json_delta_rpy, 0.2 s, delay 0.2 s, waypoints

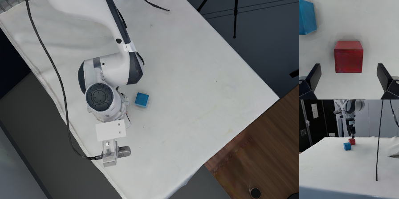R 556 -273 69, 0 -1 -100, 58 -82 0, 88. Camera 724 -242 934, -15 12 -98, 63 78 0

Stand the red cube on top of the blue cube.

{"arm": {"position": {"x": 1.0, "y": 0.5, "z": -10.5}, "rotation": {"roll": 0.3, "pitch": -0.2, "yaw": -0.4}}}
